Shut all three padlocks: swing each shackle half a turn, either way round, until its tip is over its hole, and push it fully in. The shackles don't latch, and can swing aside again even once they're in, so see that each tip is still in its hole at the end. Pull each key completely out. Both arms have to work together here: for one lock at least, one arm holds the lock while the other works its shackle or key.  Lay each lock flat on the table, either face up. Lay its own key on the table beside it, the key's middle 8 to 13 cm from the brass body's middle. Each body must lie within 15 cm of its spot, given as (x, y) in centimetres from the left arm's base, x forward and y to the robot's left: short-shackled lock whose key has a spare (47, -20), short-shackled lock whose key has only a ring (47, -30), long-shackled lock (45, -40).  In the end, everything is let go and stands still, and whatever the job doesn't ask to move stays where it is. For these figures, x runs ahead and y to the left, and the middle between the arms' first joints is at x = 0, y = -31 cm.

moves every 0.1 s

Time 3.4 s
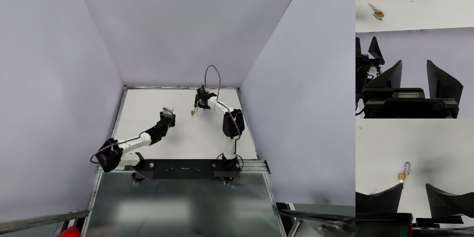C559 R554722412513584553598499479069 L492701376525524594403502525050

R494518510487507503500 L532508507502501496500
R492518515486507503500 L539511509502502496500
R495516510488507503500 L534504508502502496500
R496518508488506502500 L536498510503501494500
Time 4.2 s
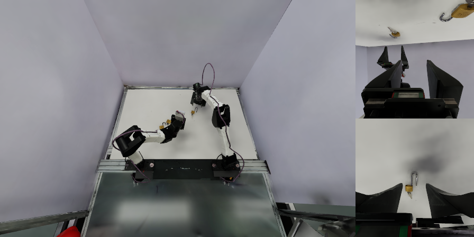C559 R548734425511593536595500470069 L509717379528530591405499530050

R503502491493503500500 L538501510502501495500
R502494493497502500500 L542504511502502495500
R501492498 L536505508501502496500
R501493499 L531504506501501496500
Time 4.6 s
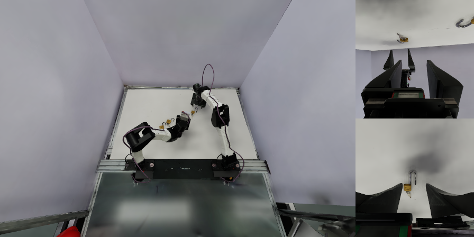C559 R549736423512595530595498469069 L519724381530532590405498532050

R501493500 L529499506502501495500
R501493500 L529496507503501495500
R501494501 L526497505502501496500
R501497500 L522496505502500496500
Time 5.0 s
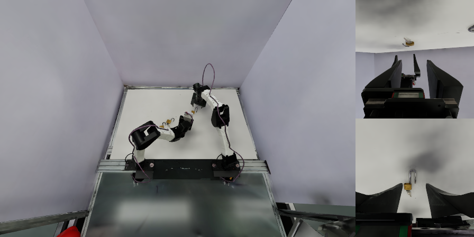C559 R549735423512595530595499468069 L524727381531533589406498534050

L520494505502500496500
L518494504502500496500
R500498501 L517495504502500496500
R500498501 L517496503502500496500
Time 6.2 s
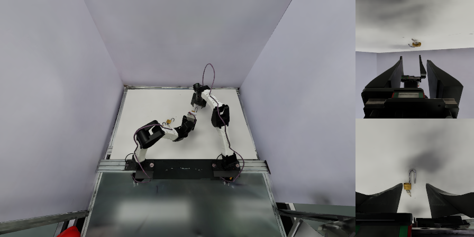C559 R549735423512595530595498467069 L531728383533532589406499535050

L505495501
L501498501
hold
hold
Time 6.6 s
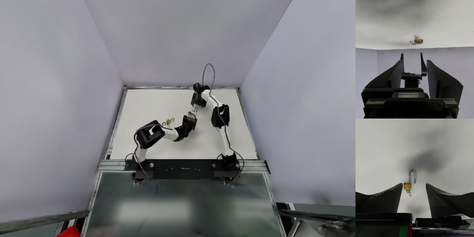C559 R549735423512595530595498467069 L532727383533530589406501535050

hold
hold
R498506503502500500482
R497512504503500501482
R497512503503500501487
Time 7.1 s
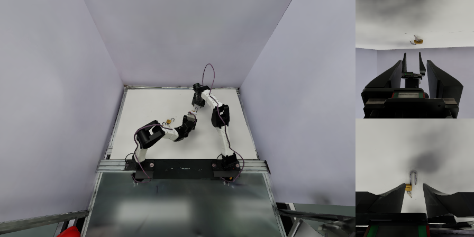C559 R548736423512594531595499467051 L532727383533530589406501535050

R498515500
R498512500
R498510500
R499509498501500500500
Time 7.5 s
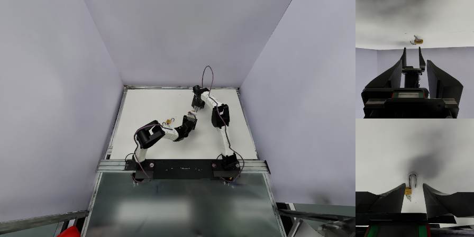C559 R548741423511594531595499467051 L532727383533530589406501535050

R499507498
R500507497499500499500
R501508495
R501508495
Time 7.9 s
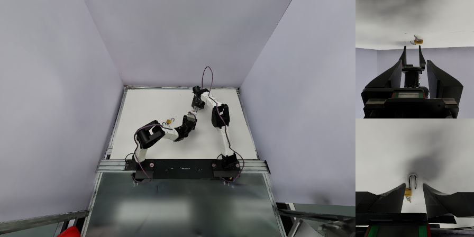C559 R548742423511594532595500467051 L532727383533530589406501535050

R501508495
R501507495
R501506495
R501506496
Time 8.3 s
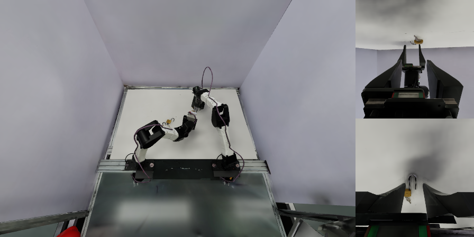C559 R549743423512594531595499467051 L532727383533530589406501535050

R501504496
hold
hold
R501498501
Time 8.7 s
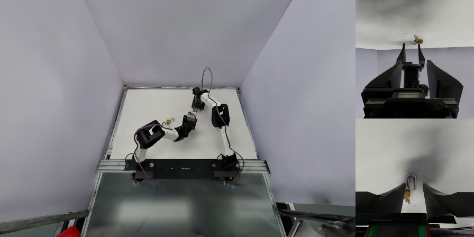C559 R549745422512595530594498467051 L532727383533530589406501535050

R501498501
R501498500
R500498500
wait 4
R500503500
R500504500
R500504500
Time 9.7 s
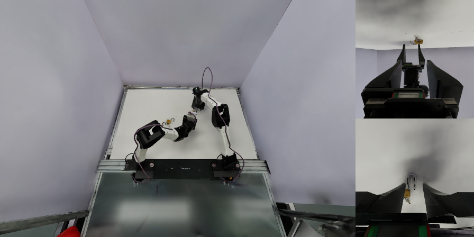C559 R549744422512594531594498467051 L532727383534530589406501535050

R500504500
R500504499
R500504499
R500504499
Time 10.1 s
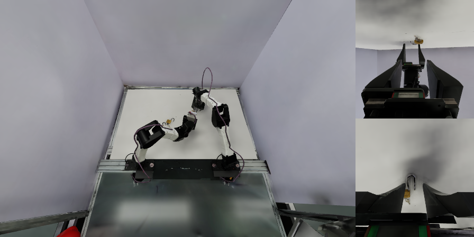C559 R549744422512594531594498467051 L532727383534530589406501535050

R500503500
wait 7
R500503500
R500505500
R500505500
R500505499
R500506498
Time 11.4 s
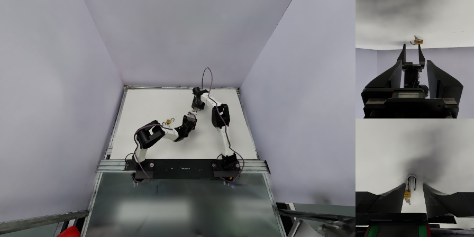C559 R549744423512594532594499467051 L532727383534530589406501535050

R501506498
R501506498
R501506497
R501506497
R501505497
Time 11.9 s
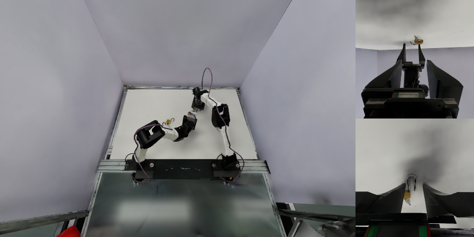C559 R549745422512594531594499467051 L532727383534530589406501535050

R501504498
R500503499
R500503499
R500502499
R500498504499500500460 L504506507500500500476
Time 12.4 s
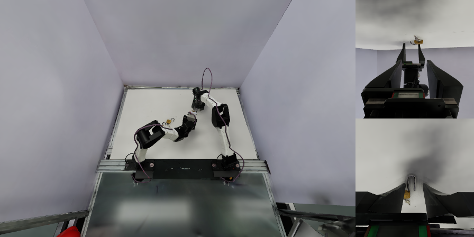C559 R549745422512594531594499467051 L532727383534530589406501535050

R500495508499500500460 L508511514501501500476
R499494508499500500461 L510516519500501500483
R499495505499500500476 L512517523
R499496500499499500476 L513510525
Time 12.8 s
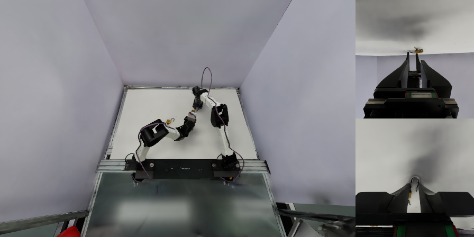C559 R548745424512594531594498467025 L532735386533534588406499535026

R500496499499499500476 L515504525503501497500
R499494495501501501490 L516502524503501497500
R499493491502503502490 L515502523503501498500
R499493490502503502490 L512499518503501498500
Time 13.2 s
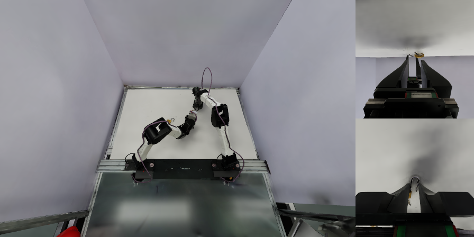C559 R549745423512594532594499466025 L534738391533534588406500535026

R500493488501503501490 L510497515503500498500
R501494489 L509496512503500498500
R501494488500501500490 L509495512503500498500
R501495486 L508496512503500498500
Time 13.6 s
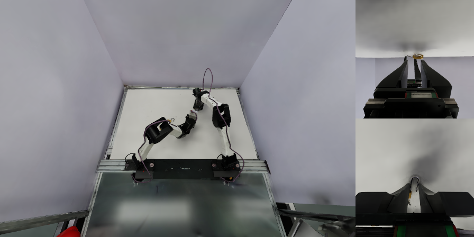C559 R550745421513594532593500464025 L535739393533533588406500535026

R500496486498500499490 L507496512503500498500
R500496485 L507496513503500498500
R500496486 L508495512503500498500
R499496486 L508494511503500499500
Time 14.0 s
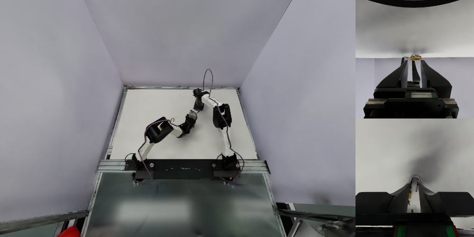C559 R550745419513594532593499463025 L535740394533533588406500535026

R499496488 L507493509503500499500
R498496491 L507494508503500499500
R498496491 L506495507
R498496491 L506495507
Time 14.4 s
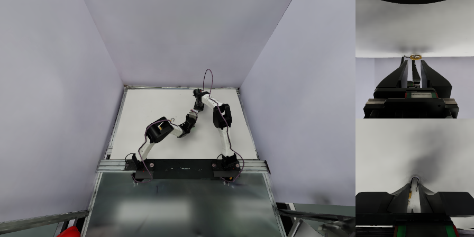C559 R550745419513594531593499463025 L536740395533532589406500535026

R498496491 L505495506
R498496492 L502496504
R498496495 L500497503
R498496497 L499499502
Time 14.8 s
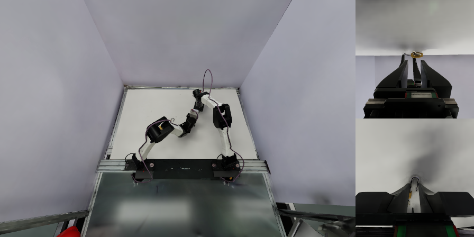C559 R550745417514594531593498464025 L537739396534531589406500535026

R499496499
R499496500
R499496501
R499496502
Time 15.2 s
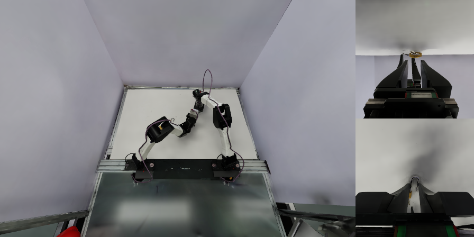C559 R550745416514595529593497464025 L537738397533530589406500535026

R499496503
R499496503
R499497503
R499497503
R499497503
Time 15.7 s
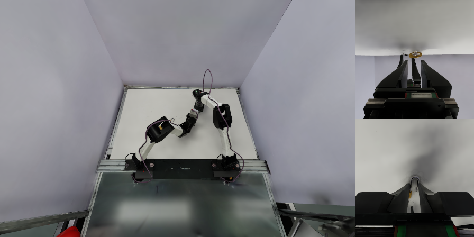C559 R550745416514595529593497464025 L537738397533530589406500535026

R499498503
R499499502
R499499502
R499499502
R499499502
R499500502
R499500502
R499500502
R500500502 L503502505500503500500
L504504510500504500500
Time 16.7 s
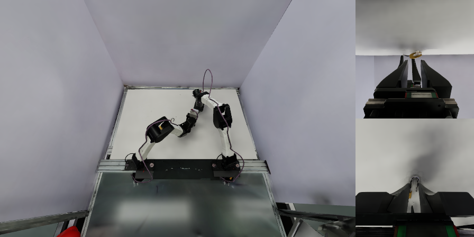C559 R550744416514594530593498464025 L537739397533530589406500535026

L505505513500506499500
L504506512500505499500
L505505509500505499500
L506503506501504499500
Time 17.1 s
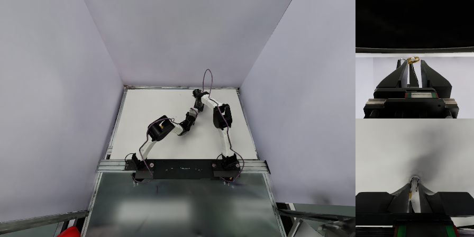C559 R550744417513594530593498464025 L537742401534531589407500536026

L507504504501504499500
L505505502501503500500
L504505502
L503503501
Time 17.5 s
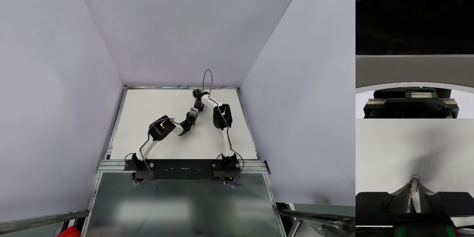C559 R549744417513594530593498464025 L538743402535530589407500537026

L502503500
L501503500
L501503499
L501503499
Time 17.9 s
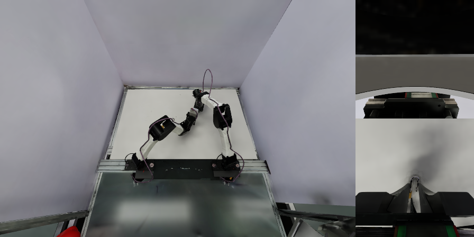C559 R549744417513594530593498464025 L538743402536529589407500537026

L501503499
L500503499
L500503499
L500503499
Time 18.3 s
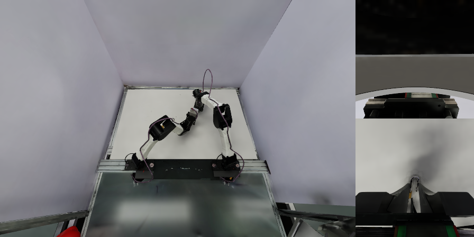C559 R549744417513594530593498464025 L539743402537529588408500538026

L500503499
L499503499
L499503499
L499502499
L499503499
L499503499
L499502499
L499502499
L499502499
L499502499
L499502499
L499502499
L499502499
L499502499
L499502499
L499502499
L499500500499500500473
L499497501499500500473
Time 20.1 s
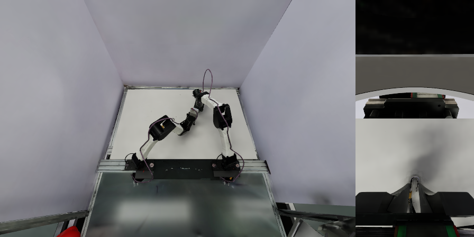C559 R550744417513594530593498464025 L539743402538529588408501539015

L498497501499499501484
L498497501499499501486
L495494496499499501486
L492490490499498500486
L488487480
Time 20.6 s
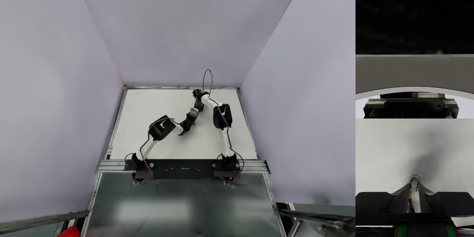C559 R550744417513594530593498464024 L538743401538530588408501539014

L484484471500498499490
L483484466
L485483464502497497490
R515496494497501493490 L490486469502498497490
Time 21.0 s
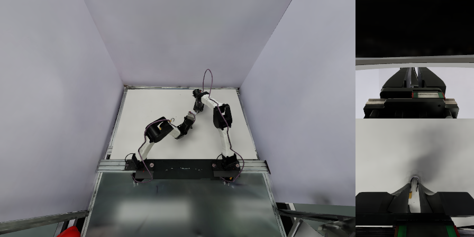C559 R549744417513594530593499464024 L533743392537533587408499540014

R529492489495501486490 L493490474502498496490
R528492489495501486490 L496489485502498496490
R532488488494500483490 L497492490502498496490
R534487489495500482490 L497494492501498497490
